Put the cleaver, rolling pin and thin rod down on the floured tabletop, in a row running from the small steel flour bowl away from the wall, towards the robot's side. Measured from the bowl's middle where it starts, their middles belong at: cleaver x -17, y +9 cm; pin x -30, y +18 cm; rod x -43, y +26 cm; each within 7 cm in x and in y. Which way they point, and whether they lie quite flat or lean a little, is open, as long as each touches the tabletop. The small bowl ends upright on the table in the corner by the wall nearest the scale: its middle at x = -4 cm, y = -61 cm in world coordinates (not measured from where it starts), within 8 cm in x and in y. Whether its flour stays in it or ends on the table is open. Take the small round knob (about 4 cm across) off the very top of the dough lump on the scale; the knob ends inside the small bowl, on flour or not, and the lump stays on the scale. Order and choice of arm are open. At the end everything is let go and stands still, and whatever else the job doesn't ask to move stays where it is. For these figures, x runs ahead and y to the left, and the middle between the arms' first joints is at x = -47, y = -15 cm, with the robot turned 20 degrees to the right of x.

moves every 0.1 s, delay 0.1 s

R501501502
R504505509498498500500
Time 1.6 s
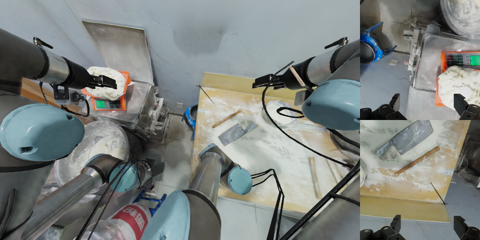C567 R589584324500588548400498503087 L422586324500589546400500501088

R508512520496496500500
R511521534493493500500
R513531549490490500500
R512544564488487500500
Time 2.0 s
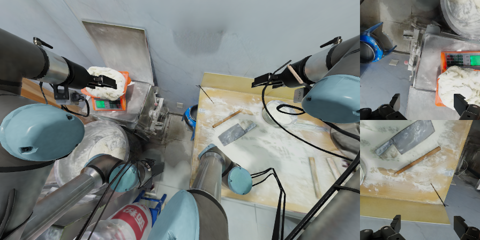C567 R591587328498589545400498500087 L422586324500589546400500501088

R508559577486484499500
R501575588484482498500
R491591596483480497500
R489574576486485497500
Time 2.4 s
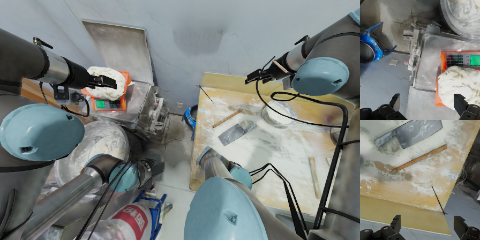C567 R593600345493594534401497488087 L422586324500589546400500501088

R479586577486484496500
R468597577486483495500
R472579560489486496500
R462592562488485495500
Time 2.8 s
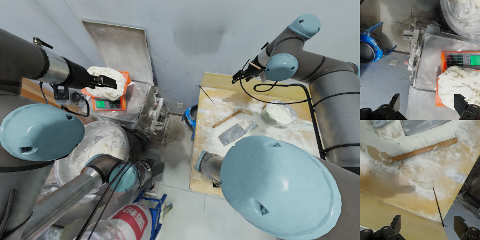C567 R589621364492597521403498475087 L422586324500589546400500501088

R453601559488484494500
R461582546490487495500
R454590544490487495500
R451592538491487494500
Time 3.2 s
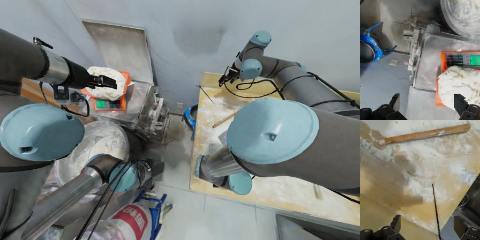C567 R580643378494599511407498463087 L422586324500589546400500501088

R449593534491487494500
R452586527492488495500
R462567519494491496500
R474545512496494497500
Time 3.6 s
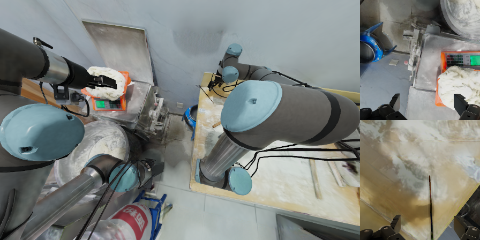C567 R568664386498600503411499454087 L422586324500589546400500501088

R485526507498496498500
R492514504
R496506503
R498503502
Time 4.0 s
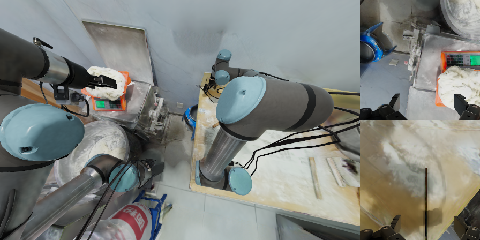C567 R563673388500600500413500450087 L422586324500589546400500501088

R499501502
hold
hold
hold
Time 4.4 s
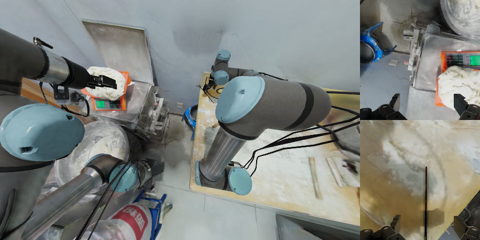C567 R563673388500600500414500450087 L422586324500589546400500501088

hold
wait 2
R500506499500500500460
R500512499500500500460
R499518499500500500460
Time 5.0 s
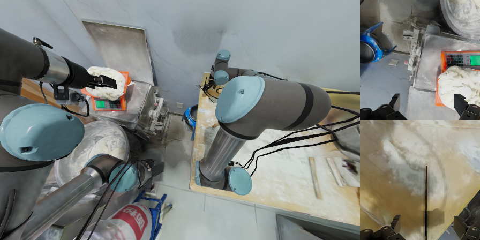C567 R563673389500600500414500450087 L422586324500589546400500501088

R499523498
R499524499499500500469
R498525499499500500482
R498526499
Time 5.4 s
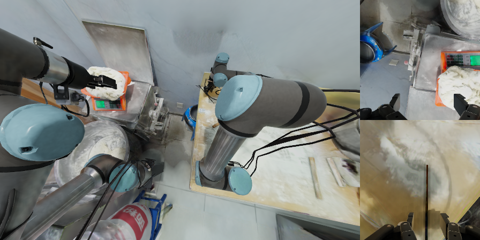C567 R563678389500600500414500450047 L422586324500589546400500501088

R498522499
R499518499
R499515499
R499512499
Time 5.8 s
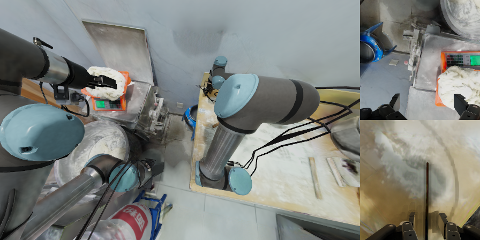C567 R563683389500600500414500450043 L422586324500589546400500501088

R499509498
R499507498
R500505498
R500504498500501500460
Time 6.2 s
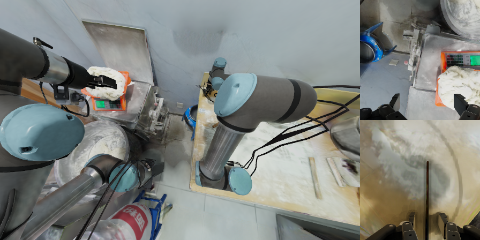C567 R562685389500600500414500450043 L422586324500589546400500501088

R500503499500501500460
R500502499500500500460
R500502499
R500501499500500500469
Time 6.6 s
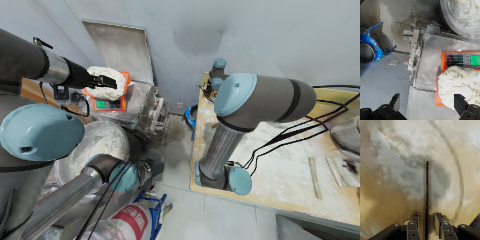C567 R562686389500600500413500450024 L422586324500589546400500501088

R500501499500500500483
R500501499500500500495
R499501499500500500495
R499501499500500500495
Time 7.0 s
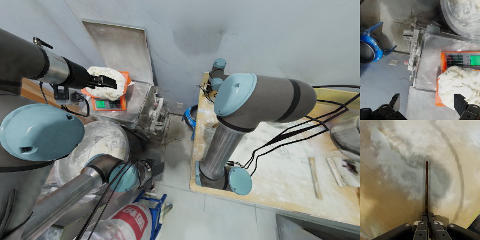C567 R563686389500600500413500450005 L422586324500589546400500501088

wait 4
R499495496
R499490493
R498485490
R498480489
R498478489
